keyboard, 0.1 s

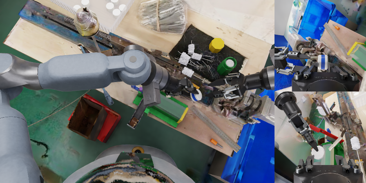R 256 790 224, -80 61 -2, 35 49 80, 55. L 201 798 212, 72 70 -6, -70 71 -8, 27. Camera 1044, 0 96 27, 100 0 0

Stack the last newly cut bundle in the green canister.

L> d2 f2 w1 x11
